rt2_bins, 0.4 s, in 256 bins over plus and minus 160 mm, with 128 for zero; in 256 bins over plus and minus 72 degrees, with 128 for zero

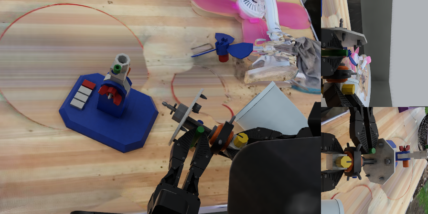R 331 -169 104, 46 57 -68, 78 -63 0, 30. L 353 -88 108, 88 -48 0, -48 -88 -1, 13. Camera 4 201 850, 48 -26 -84, -16 -96 21

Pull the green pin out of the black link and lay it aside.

0 128 128 128 128 128 128 213 128 128 136 128 128 128 254
